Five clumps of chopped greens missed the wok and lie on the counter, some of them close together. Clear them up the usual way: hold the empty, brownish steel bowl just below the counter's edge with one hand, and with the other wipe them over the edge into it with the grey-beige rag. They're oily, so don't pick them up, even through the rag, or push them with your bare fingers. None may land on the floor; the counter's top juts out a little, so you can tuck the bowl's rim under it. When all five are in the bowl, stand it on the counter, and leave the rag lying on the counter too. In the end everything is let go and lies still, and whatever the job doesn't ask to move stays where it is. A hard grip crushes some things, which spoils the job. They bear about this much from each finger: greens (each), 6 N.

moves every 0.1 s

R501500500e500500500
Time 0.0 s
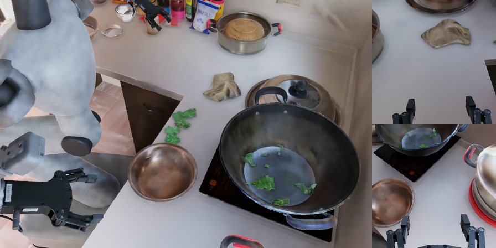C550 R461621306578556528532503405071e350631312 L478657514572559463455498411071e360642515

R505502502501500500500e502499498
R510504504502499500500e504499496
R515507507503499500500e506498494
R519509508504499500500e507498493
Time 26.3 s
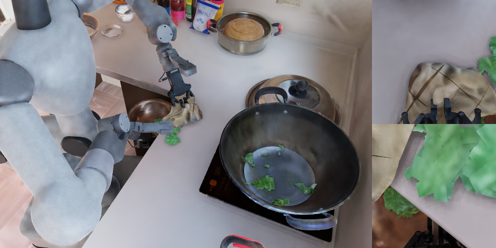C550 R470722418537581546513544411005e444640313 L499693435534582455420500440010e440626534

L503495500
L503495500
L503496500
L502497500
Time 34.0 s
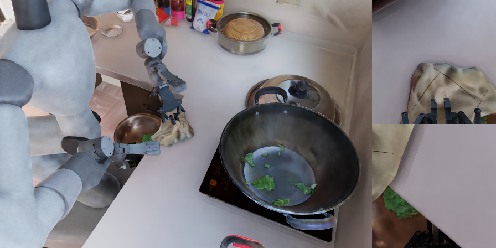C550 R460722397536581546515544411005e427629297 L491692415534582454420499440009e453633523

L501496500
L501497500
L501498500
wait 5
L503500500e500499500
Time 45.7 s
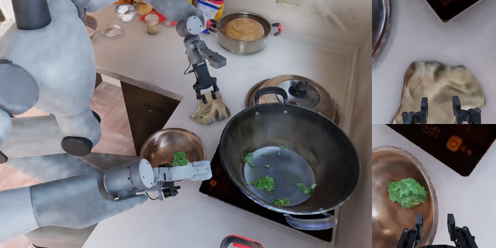C550 R493684351532583546522540411034e400614289 L522687439532583454418499442035e450620529

R499486497 L502478503
R499488498 L502480502
R499487498 L502482501
R499485498 L502482501
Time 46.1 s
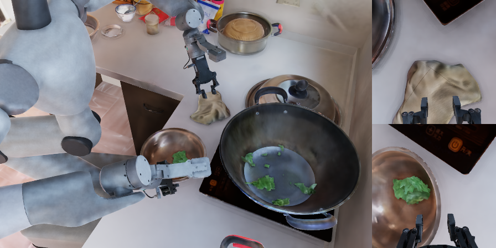C550 R492679350532583546522541411034e398612289 L521682440532583454418499442035e449618530

R500484497 L502481502e498487503
R499485497 L502480502e497486503
R500489498 L502485502
R501495499 L502491500
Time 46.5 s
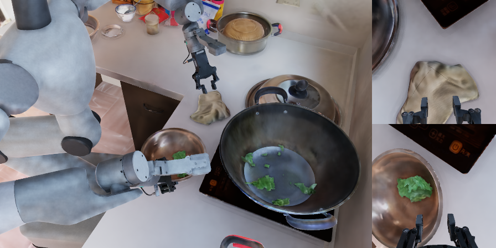C550 R492674349532583546522541411034e397610289 L521677441532582453419499442035e448615531

L502494499
L502495499
L502495499
L501496499
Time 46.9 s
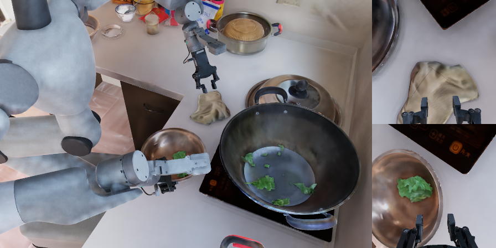C550 R492674349532583546523541411034e397610289 L521676441533582453418500442035e448615531

L501497500
L501498500
hold
hold
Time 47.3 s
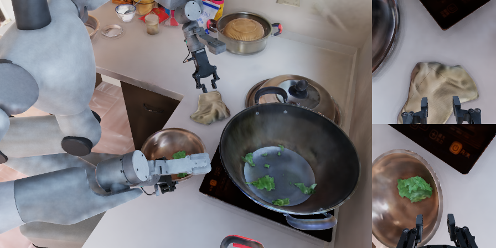C550 R492674349532583546523540411034e397610289 L521676441533582453418500442035e448615531

hold
hold
hold
hold
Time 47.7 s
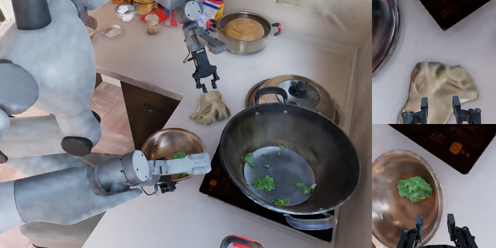C550 R492674349532583546523540411034e397610289 L521676441533582453418500442035e448615531

hold
hold
hold
hold
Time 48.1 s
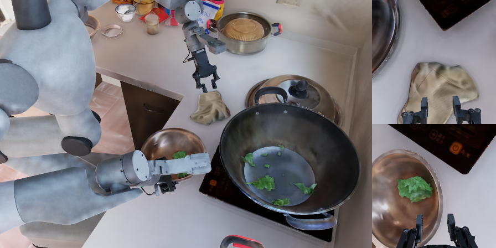C550 R492674349532583546523540411034e397610289 L521676441533582453418500442035e448615531

done
